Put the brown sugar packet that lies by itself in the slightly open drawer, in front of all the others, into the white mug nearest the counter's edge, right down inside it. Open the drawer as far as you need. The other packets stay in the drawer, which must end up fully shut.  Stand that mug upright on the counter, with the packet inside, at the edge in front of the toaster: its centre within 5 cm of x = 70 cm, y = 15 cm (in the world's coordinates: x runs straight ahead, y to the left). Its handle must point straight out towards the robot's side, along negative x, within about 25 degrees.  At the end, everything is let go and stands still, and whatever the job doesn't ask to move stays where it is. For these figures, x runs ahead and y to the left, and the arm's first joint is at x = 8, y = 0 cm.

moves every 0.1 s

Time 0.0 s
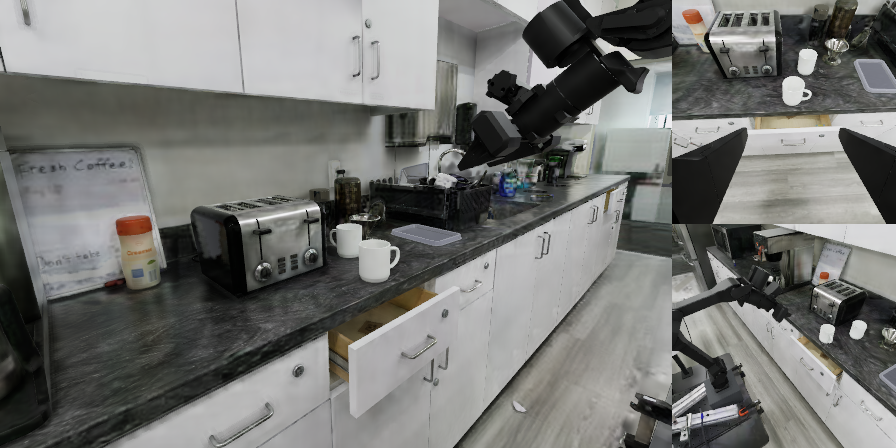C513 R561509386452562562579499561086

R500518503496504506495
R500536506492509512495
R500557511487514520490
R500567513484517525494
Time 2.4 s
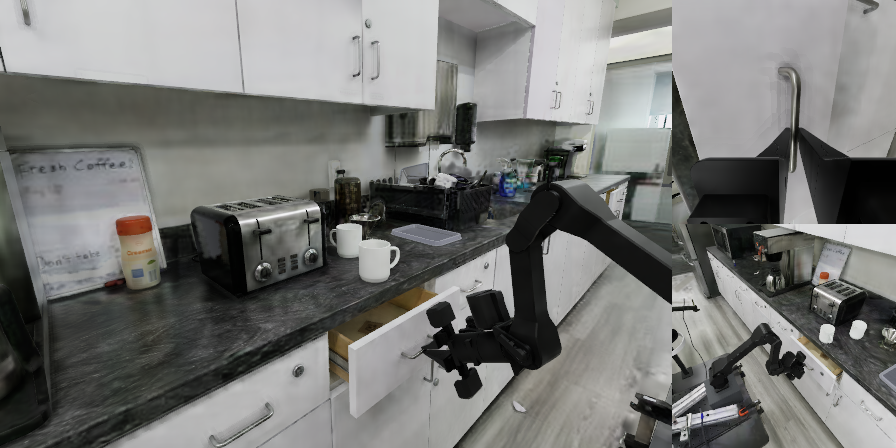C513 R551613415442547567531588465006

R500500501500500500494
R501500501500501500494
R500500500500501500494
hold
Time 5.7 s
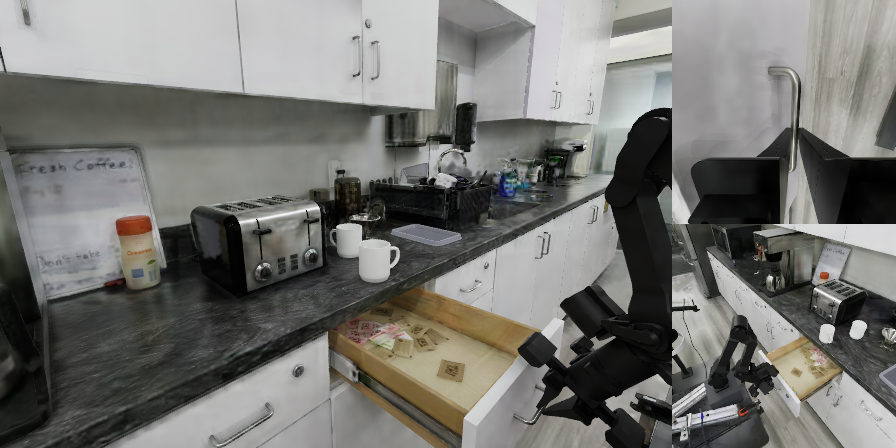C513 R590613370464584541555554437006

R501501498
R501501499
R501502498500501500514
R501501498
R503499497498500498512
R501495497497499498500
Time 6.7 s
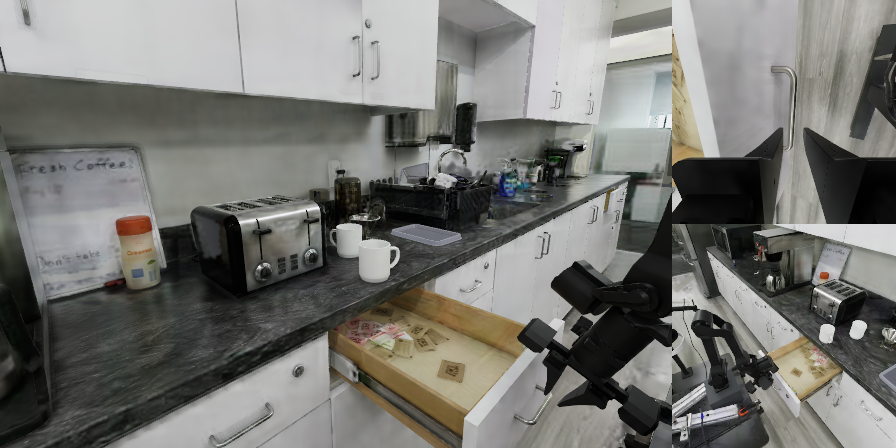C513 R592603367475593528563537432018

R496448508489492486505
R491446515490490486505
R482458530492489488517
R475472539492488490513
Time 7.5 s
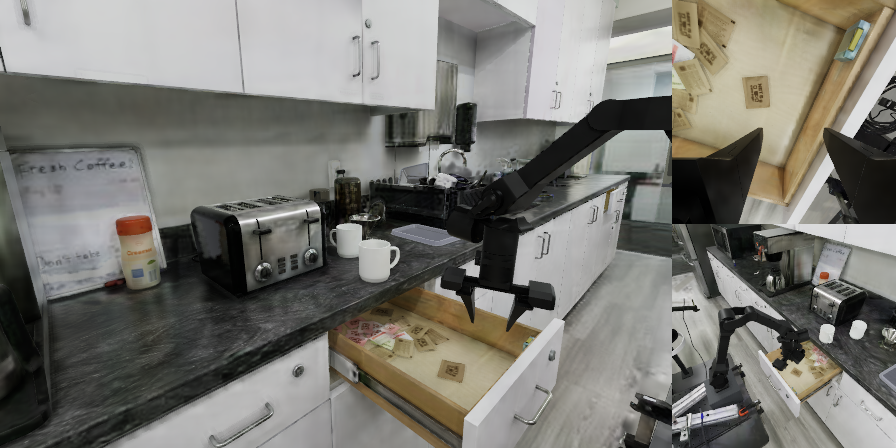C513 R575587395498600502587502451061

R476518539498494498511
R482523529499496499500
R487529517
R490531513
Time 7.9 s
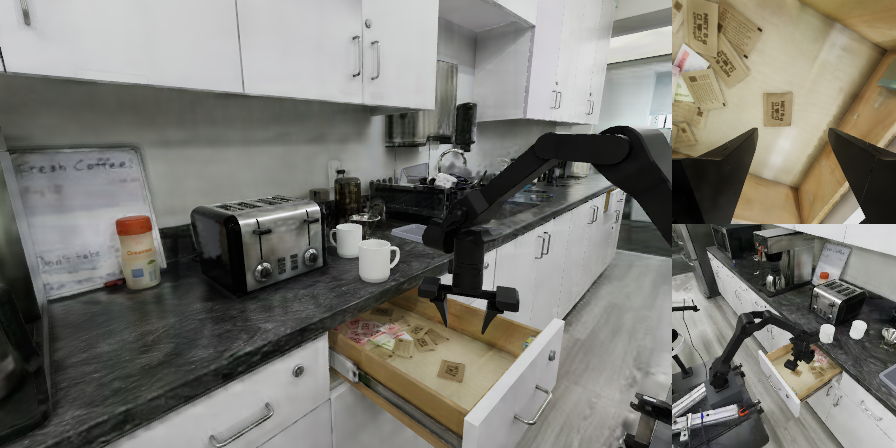C513 R568597404500600499590500456066

R492532509
R492531510
R493525508
R496519506
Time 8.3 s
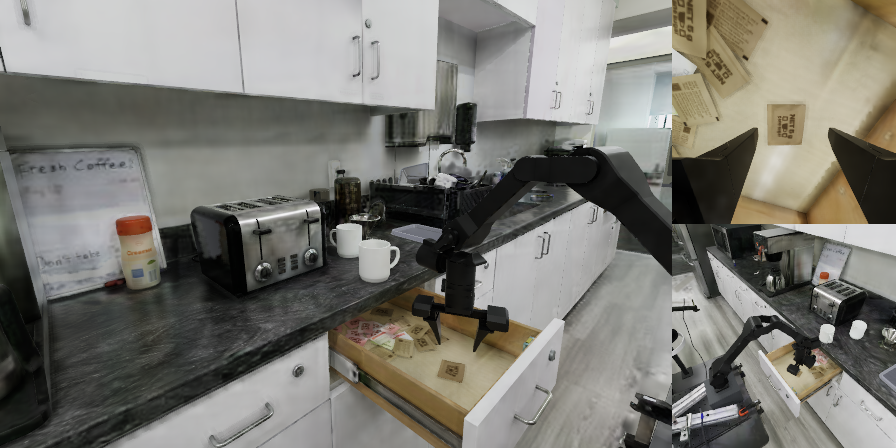C513 R566608407500600499590499456066

R497509504
R498503502
R499501501
R499501502
R499501501
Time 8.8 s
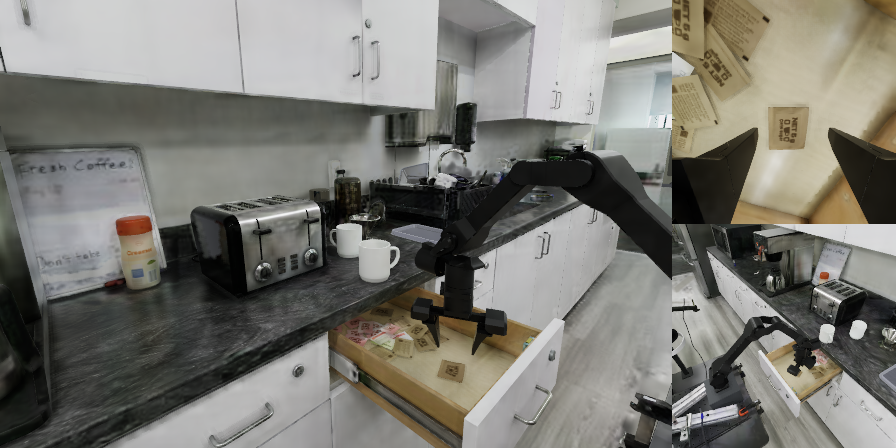C513 R566609407500600499590500456066

R499500502
hold
hold
R499507501501501500500
R500514503501502500500
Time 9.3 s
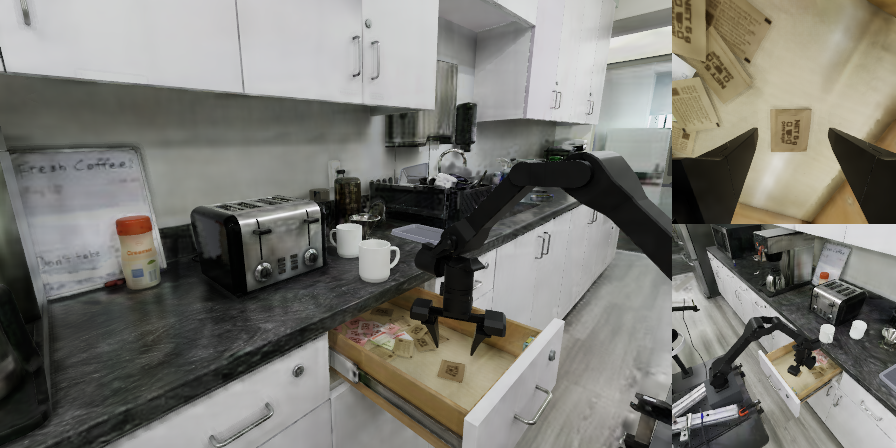C513 R566610408500600500590500456066

R500521503500502501496
R501523504500502501500
R500518502500501500494
R499512502
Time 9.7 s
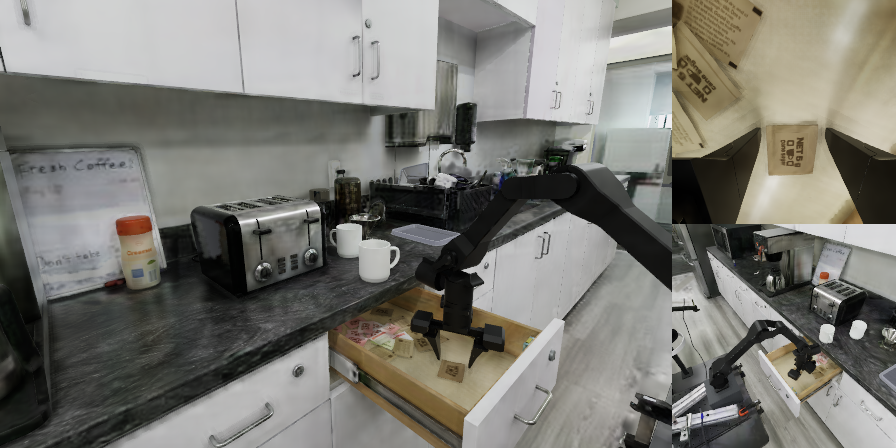C513 R566619409499600500588501453060

R499506501500500500487
R500503501500500500487
R500500500501500500489
R501499500500500500493
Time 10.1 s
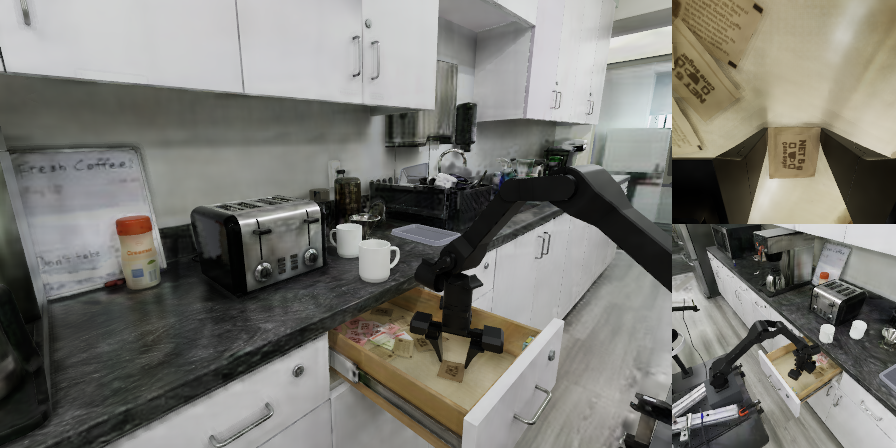C513 R566619409499600501588501453046

R501490499500499500494
R500480499501499500495
R499462500507493498495
R498451500511486497495
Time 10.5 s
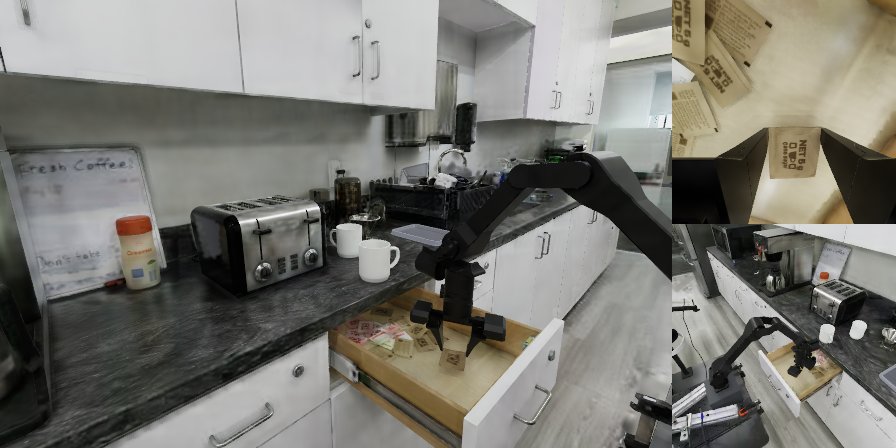C513 R566609409500600506591502459046

R498441498516479495505
R498436497519476494500
R494436501522475495500
R489437506523475497500
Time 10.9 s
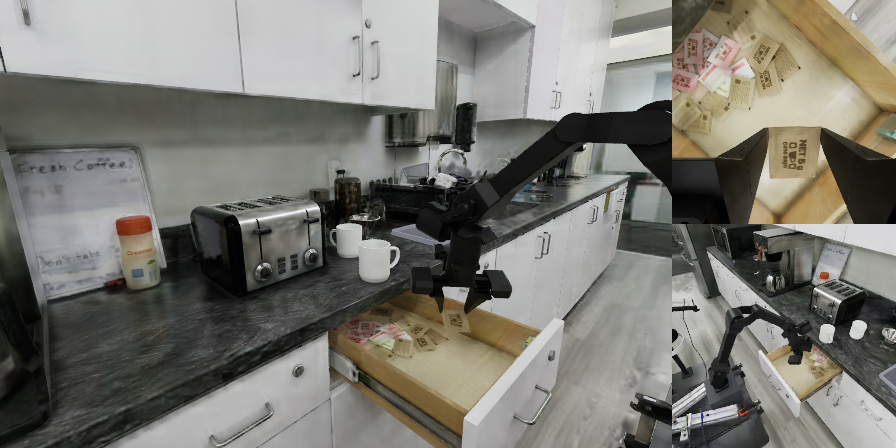C513 R563584409499595533600503492046

R479440514525476501500
R472442519526476504500
R468444522526476507500
R468445521526476507500
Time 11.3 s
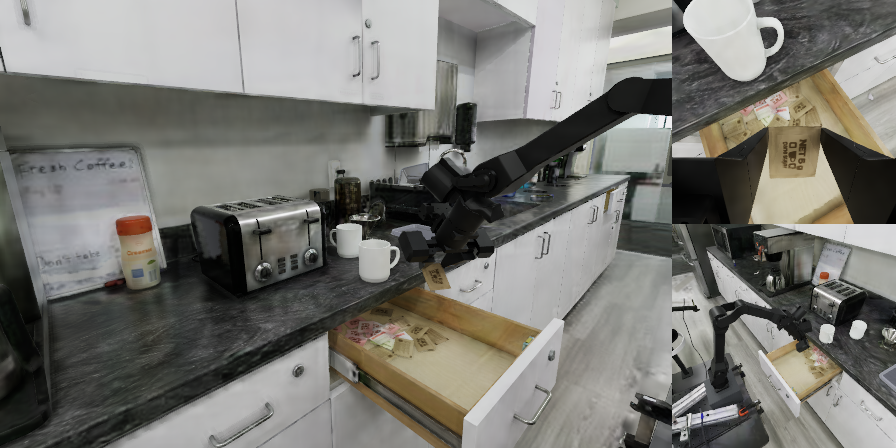C513 R552562417477577560596507528046

R467446521526477507500
R468446521526478507500
R474457516521482505500
R481467512516486504500
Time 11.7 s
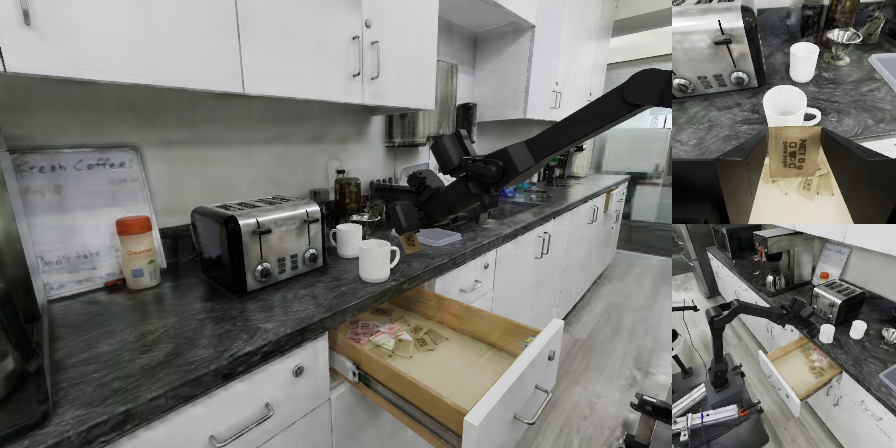C513 R541545424454555570584502554046

R490485506508493502500
R497495502502498500500
hold
hold
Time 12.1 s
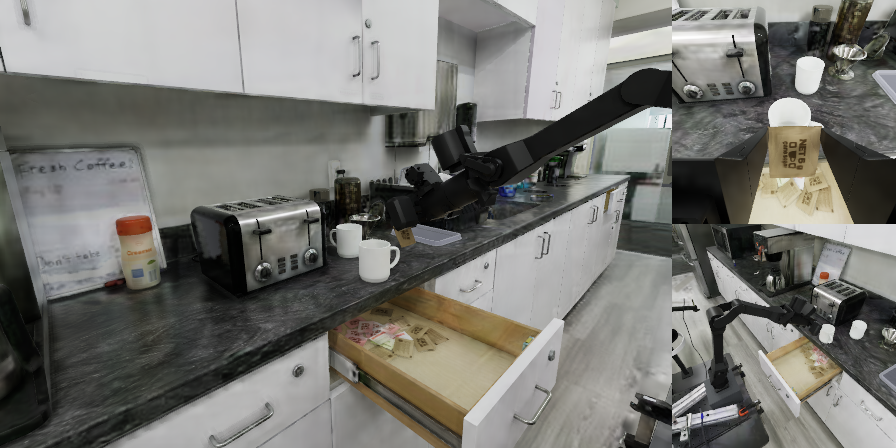C513 R538541425449550570581500559046

hold
hold
R495499509
R489500517
R481498528
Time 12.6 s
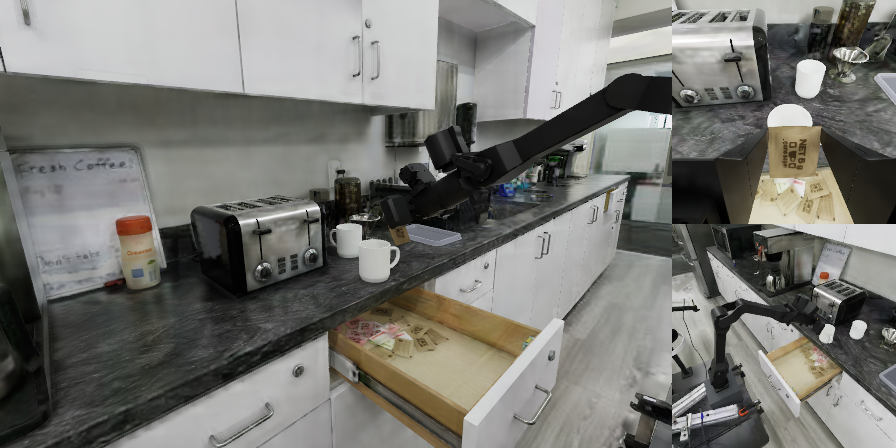C513 R535541430449550570581500559046

R476498534
R475501535
R476502534
R482509525501500500500
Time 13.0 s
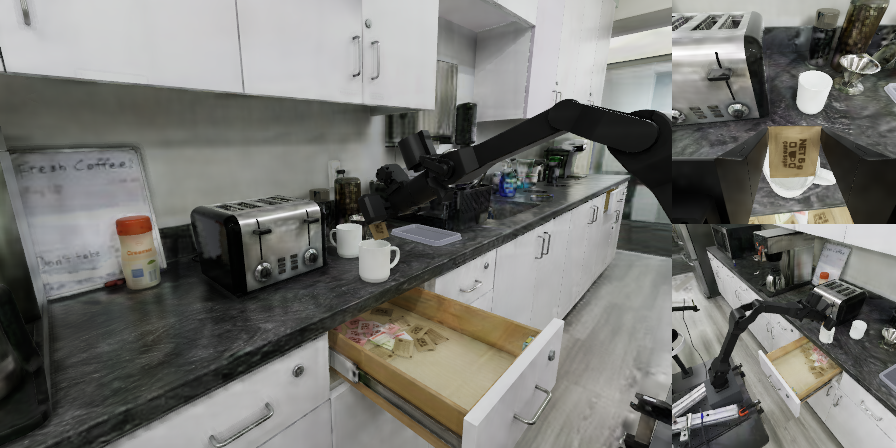C513 R526542444449550570581500559046

R487515517
R494522507
R499525501
R503524498
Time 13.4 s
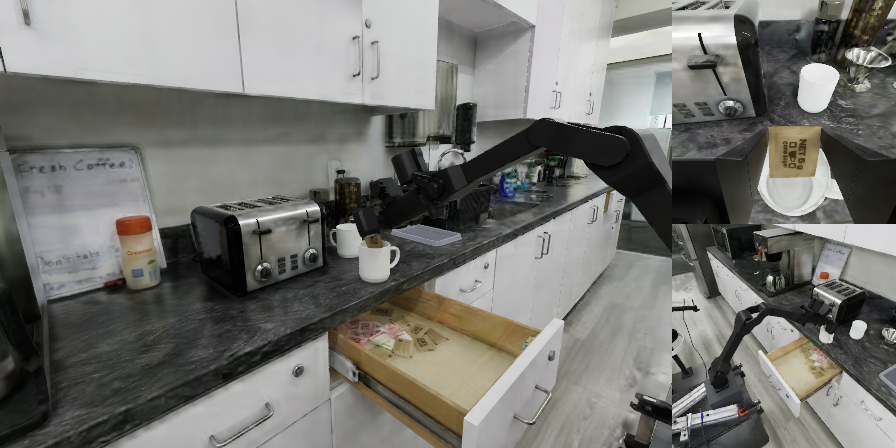C513 R524551446449549571581500558046

R502523497
R502517498
R501513497
R500505498
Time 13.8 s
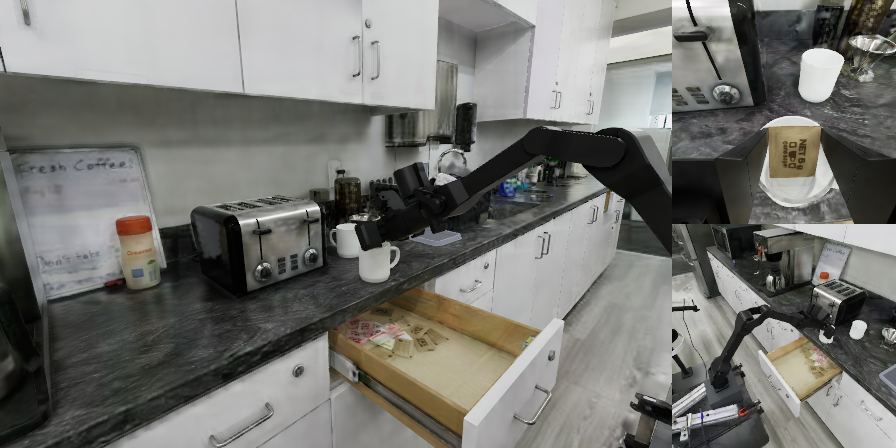C513 R525557445449549571581500558046

hold
hold
hold
R500499500500500500514
hold
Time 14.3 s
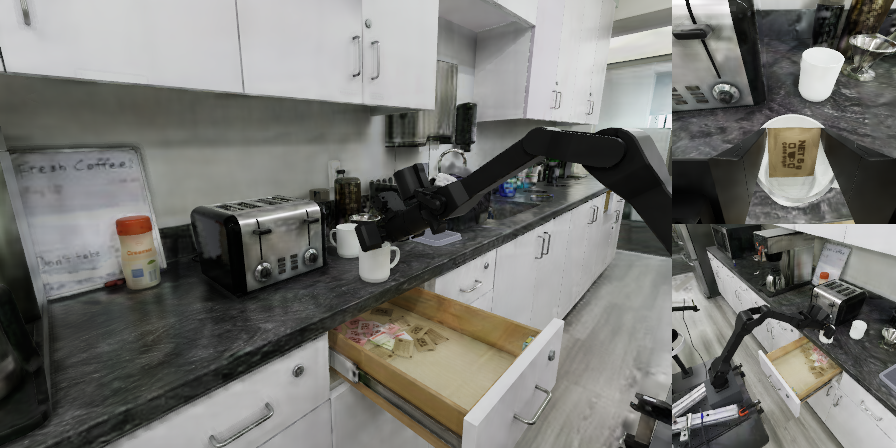C513 R525557445449549571581500558055

R501499499500500500505
R501497498500500500495
R504491495499497499504
R508487493498495497508
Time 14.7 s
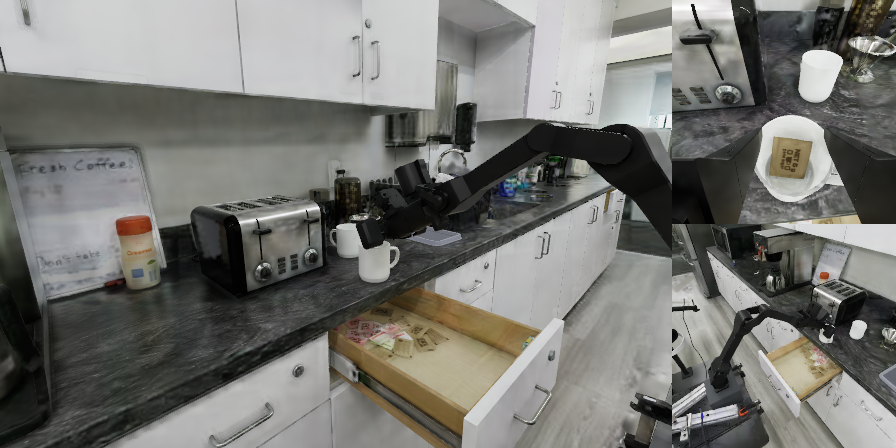C513 R526555444448550569580500560060

R512490491495486492512
R514495491492479489508
R516497490491474487516
R516499491491473487509
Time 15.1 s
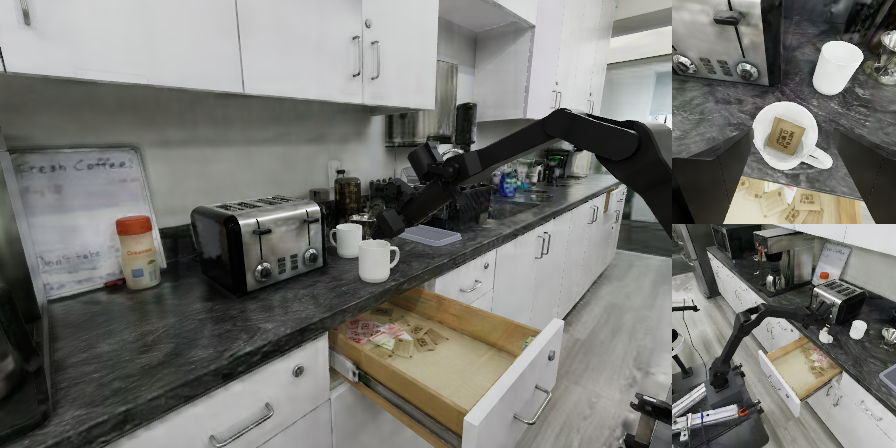C513 R532552441439564546559498581078

R512501492492477489512
R510502494494483492500
R504500497497492496500
R502501500499497498500
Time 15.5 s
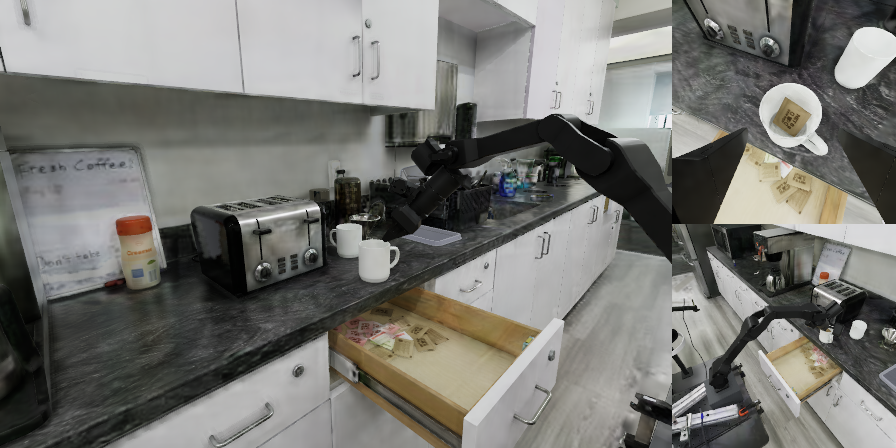C513 R535552438438573529541499591085

hold
hold
hold
hold
R497506502
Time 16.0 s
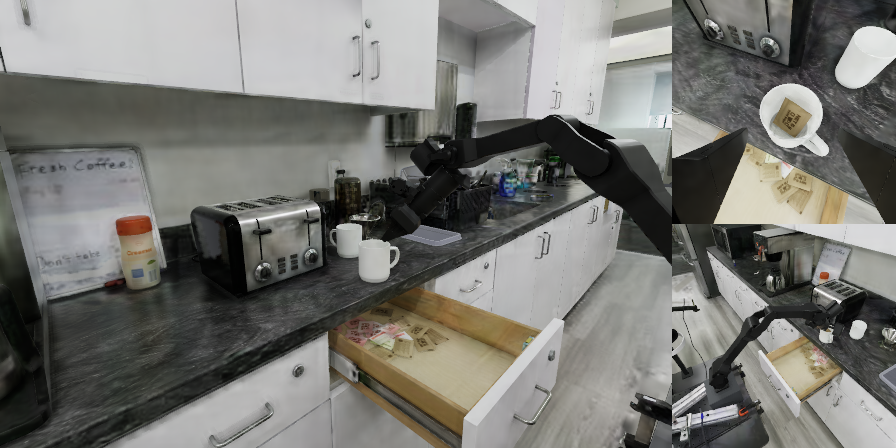C513 R535552439438573529541500591085

R493510504
R488515506500499501500
R485518506
R484518507500498501500
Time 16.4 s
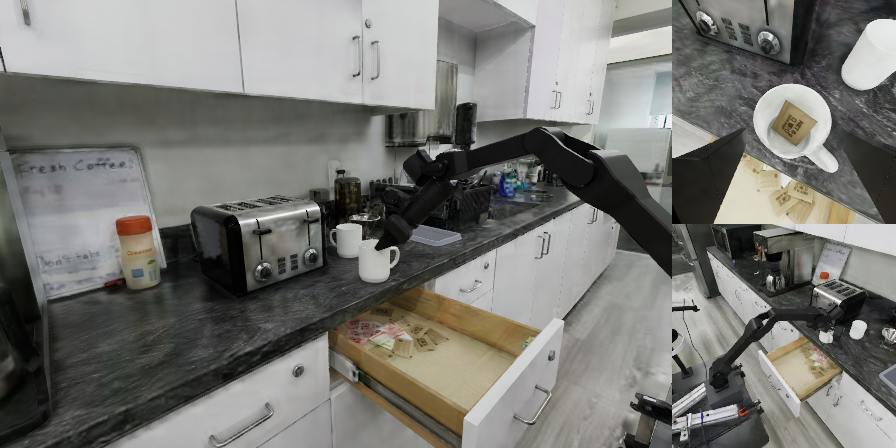C513 R531558440437573528540500591085

R484515507
R488511506
R492509503500499500500
R496504501500499500484
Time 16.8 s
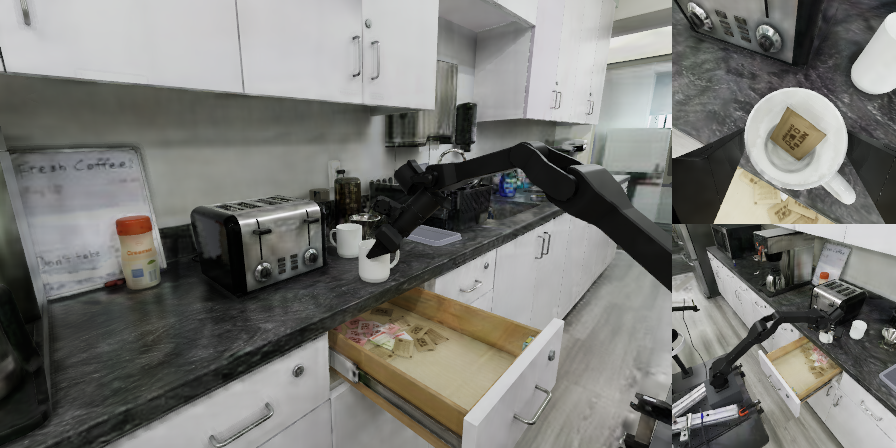C513 R526564442437573527539500592081

R498500501501500500484
R500500500500500500485
R499501499500500500486
R500500500500500500487
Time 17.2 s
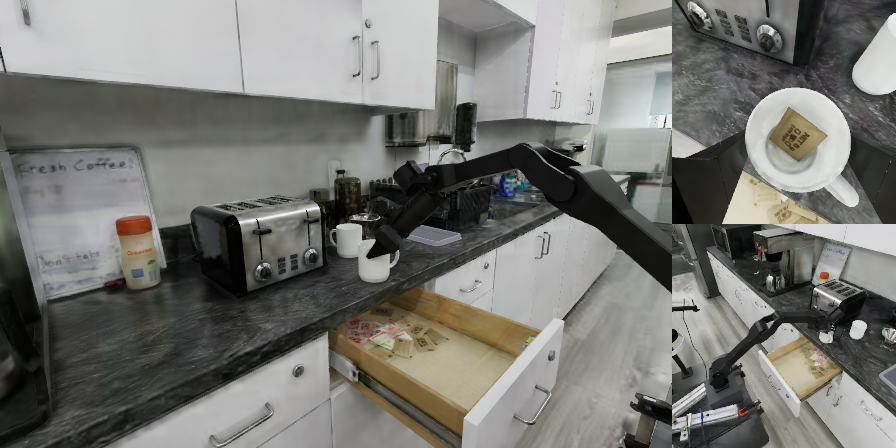C513 R526564442436572527539500592075

R500500500500500500488
R500500501500500500488
hold
hold
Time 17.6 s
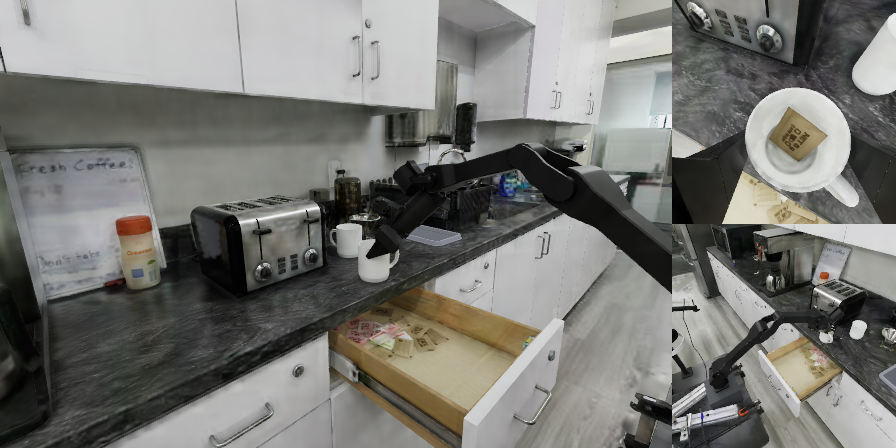C513 R526564443436572527539500592075

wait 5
R497495496500501500490
R495492494500504500490
R486491486499511500490
R479488479500516501490
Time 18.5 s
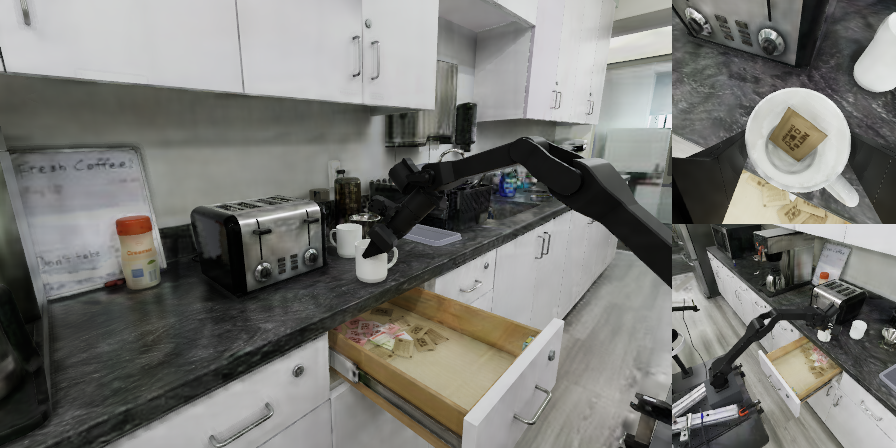C513 R522562439440574532547500588075

R471491471499523502490
R467493467499527502490
R465496467499530502490
R463497468499529502490
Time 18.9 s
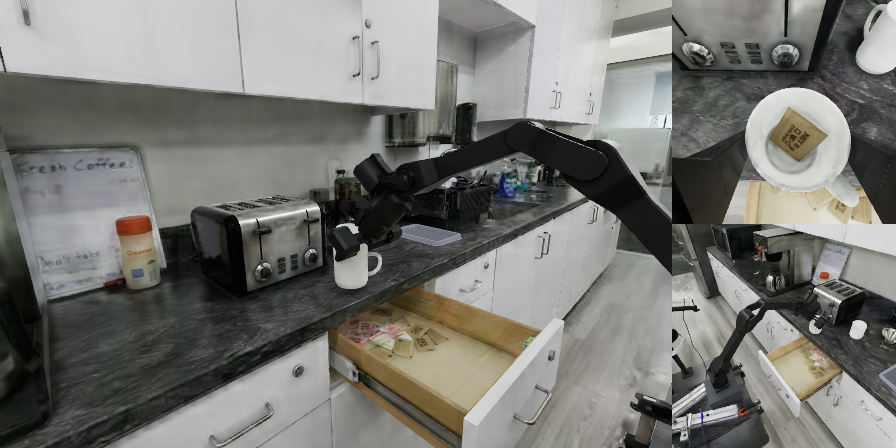C513 R508560426456573551576500565075

R465500473499528501490
R467502476499527501490
R474504481500520502490
R481505486500514501490
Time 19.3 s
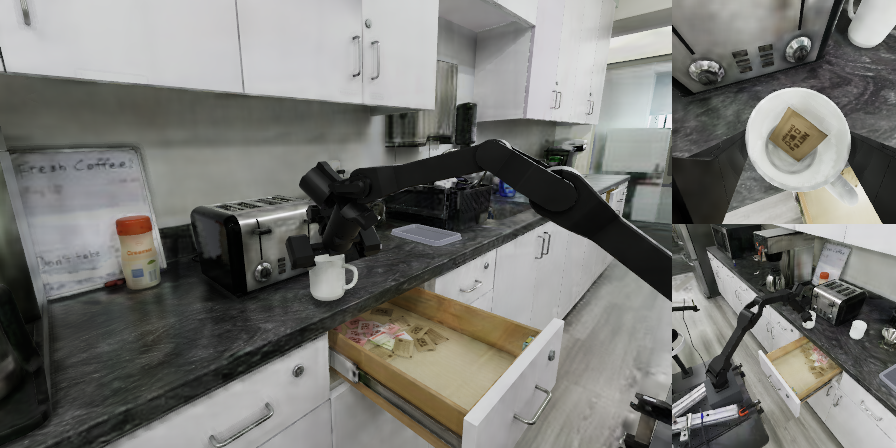C513 R496562417474573563592500538075

R490505494500507501490
R497504499500503500490
hold
hold
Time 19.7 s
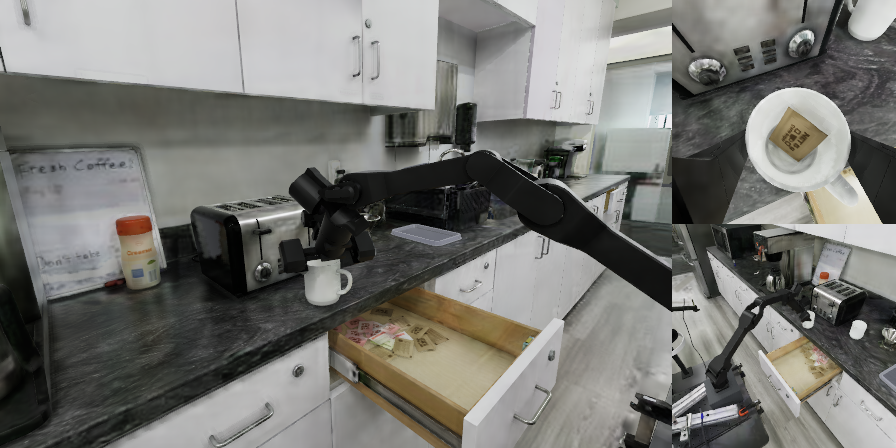C513 R494564416477573564594500534075

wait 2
R500499500500500500508
hold
R500499499500500500514
R500499499500499500508
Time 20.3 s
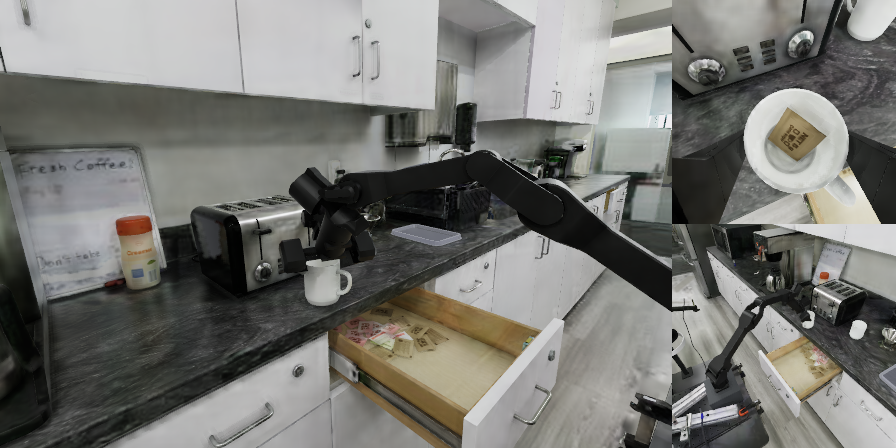C513 R494563416477573564594500534083

R502500496501493500507
R505504493501487499500
R510507485501484500500
R514509479501483500500
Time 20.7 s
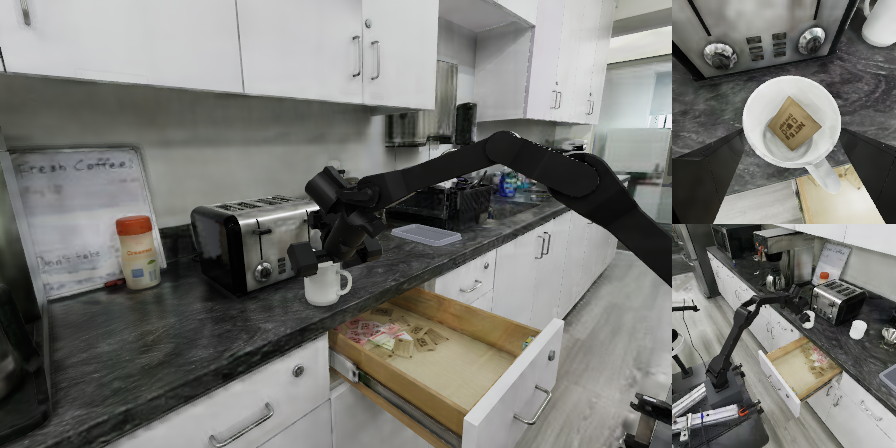C513 R497564412466572560587500550085

R516512475502488500500
R516513473502492501500
R508510477501496501500
R500506481
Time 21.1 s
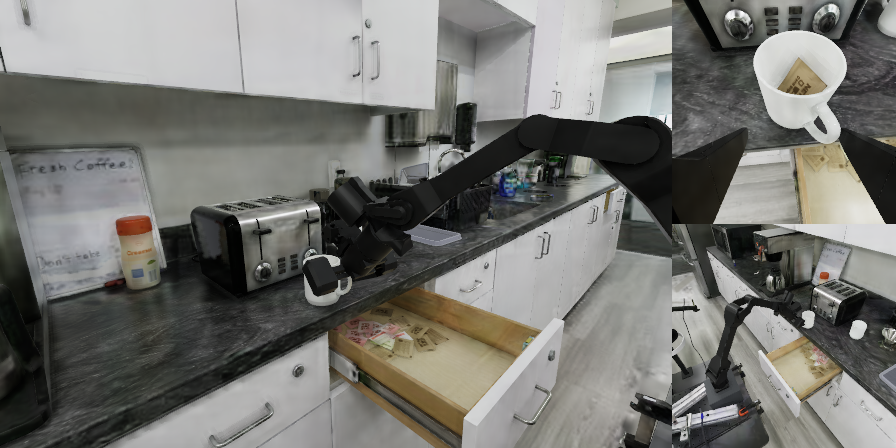C513 R502568402459571557581500558085

R493502486
R489501488
R487501490
R487502490
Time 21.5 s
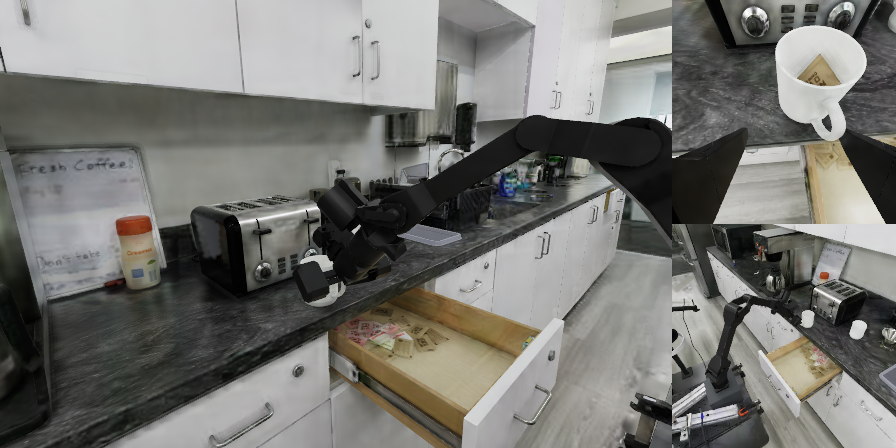C513 R498568398458570557581500559085

R490500493
R492501493
R497501497
R500502498
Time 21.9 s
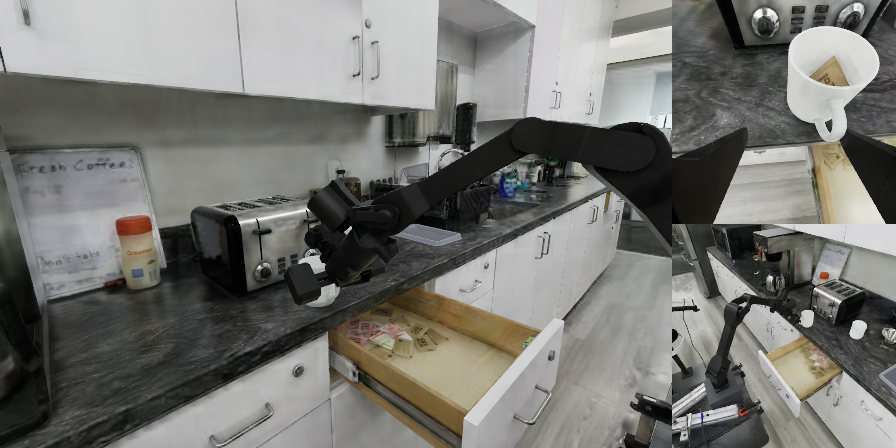C513 R495568396458570558581500559085

R501502500
R500502499
hold
R500502499
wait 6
R509498492
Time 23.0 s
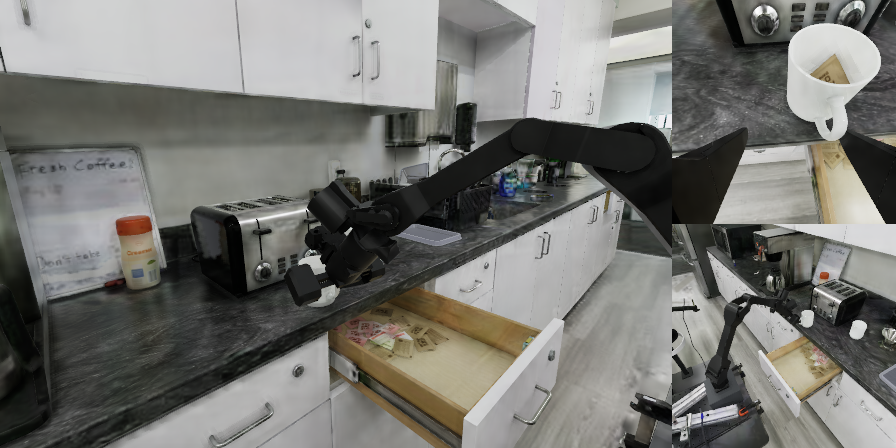C513 R496568395459571557581500559085

R517494482
R535499477498500499491
R549503477497500498491
R564513481496499496481
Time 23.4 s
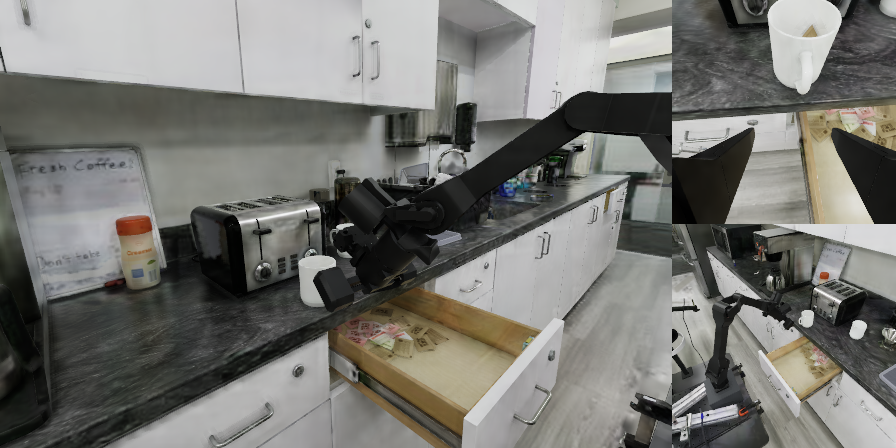C513 R511568387460573555581500559070

R571518484495499496487
R575520487495499496476
R574520486495499496492
R575520487495499495475
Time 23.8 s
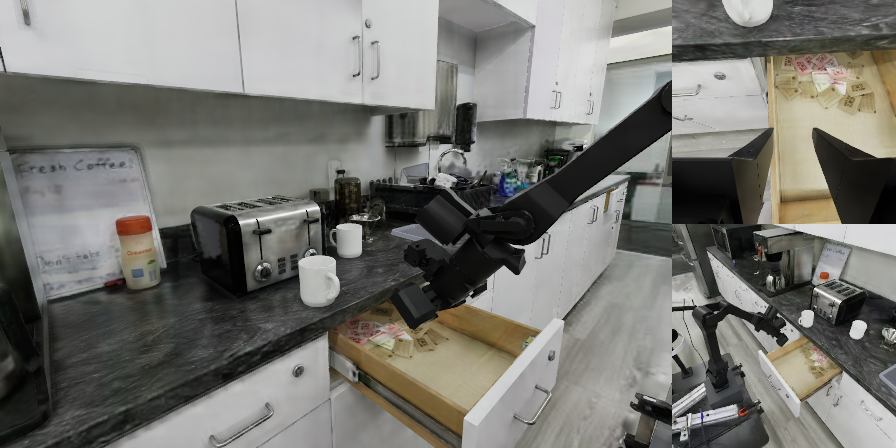C513 R541574381463579549580500560036

R574519486495499495491
R575520486495499495475
R574520486495499495492
R567523483495499496486
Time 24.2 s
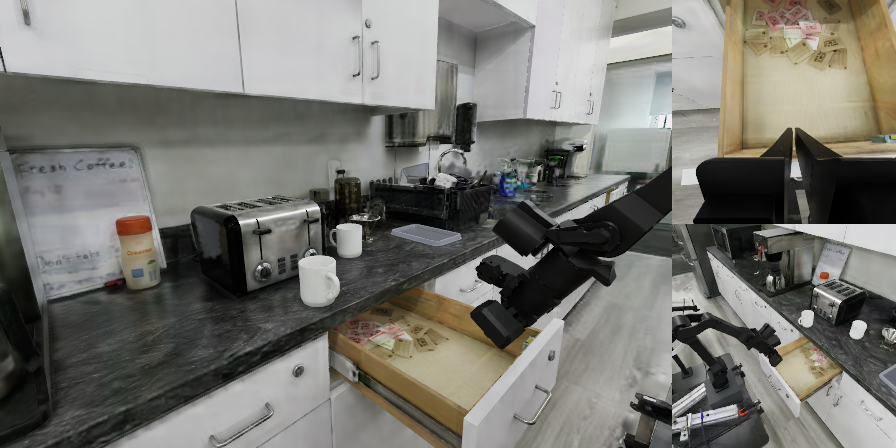C513 R567580376467584544580500560003

R560526478495499496500
R543533476496499497493
R529537477497499498500
R512535488
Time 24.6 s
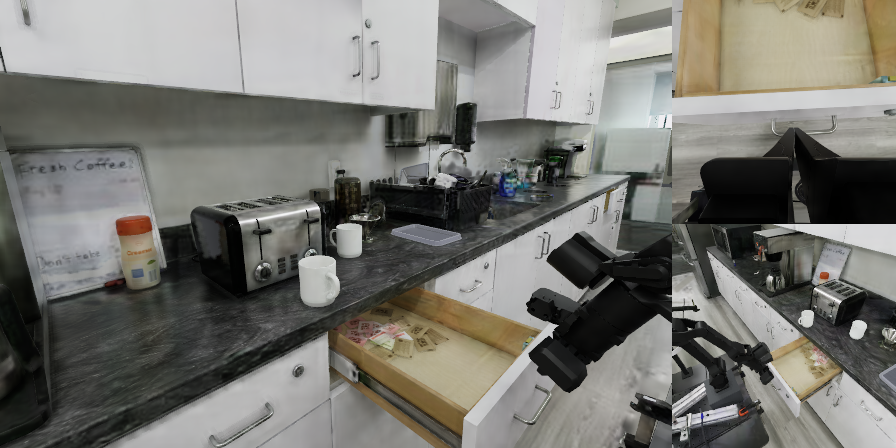C513 R586594365470588537579501561000

R502531499
R494519507
R492510510
R492503511
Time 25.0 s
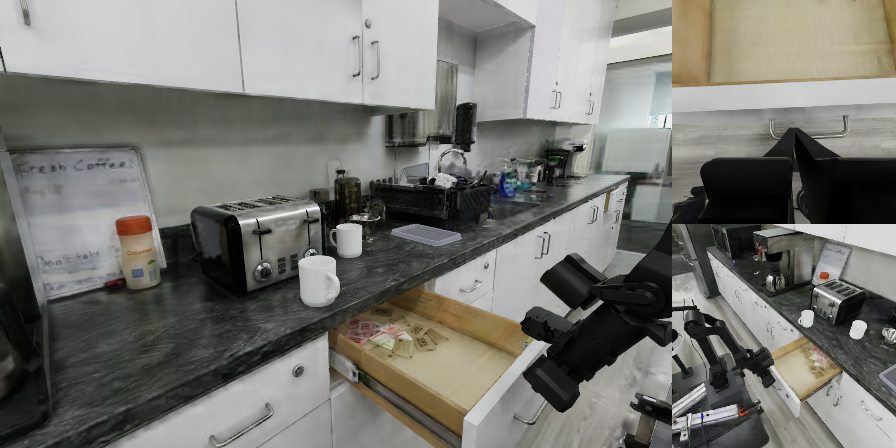C513 R584601368470588537579501562000

R492500511
R491499511
R490499513
R485499518
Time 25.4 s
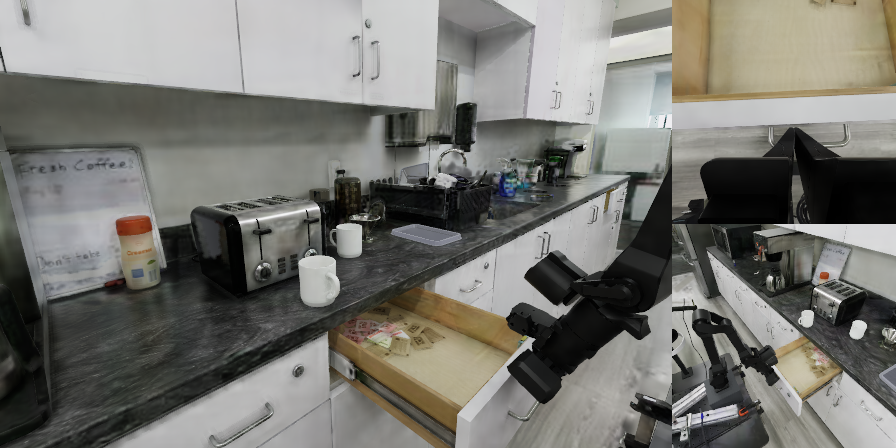C513 R581602372470588537579501562000

R482498523
R475497530503500501500
R471497536504500503500
R464496543508500506500
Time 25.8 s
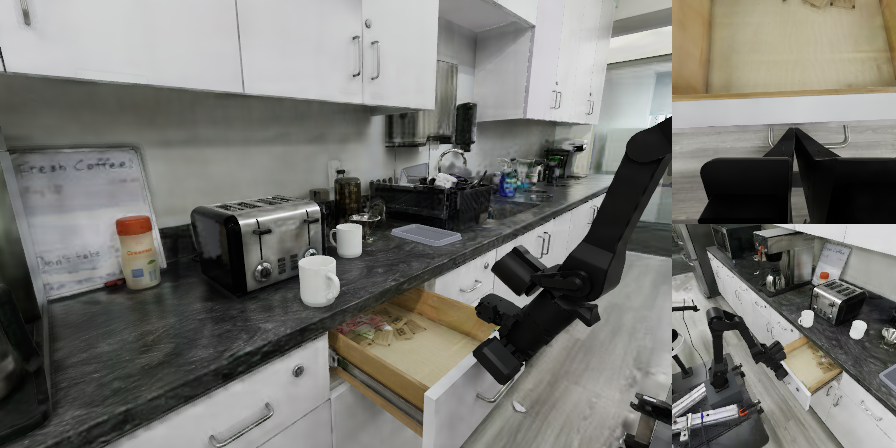C513 R571602384468586539578501562000

R461495547510500508500
R459495549512499509500
R459494549512499509500
R459493550513499509500
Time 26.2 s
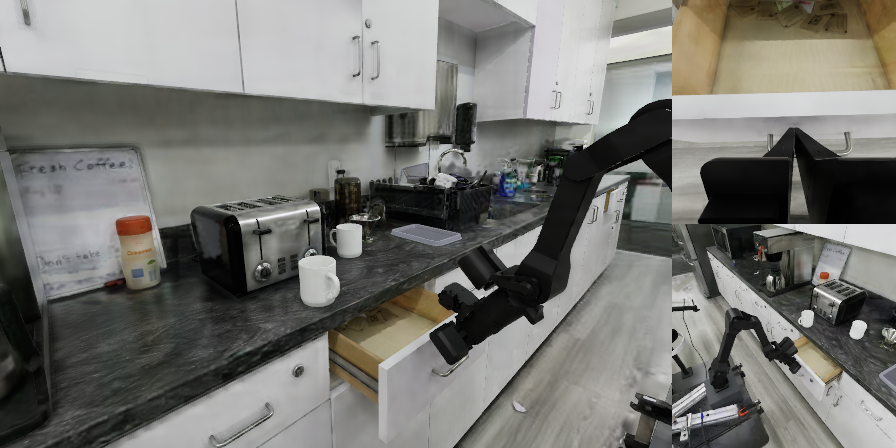C513 R555602402458576550577501563000

R458493550513499509500
R461493548512499509500
R462492546511499509500
R470493538507500506500
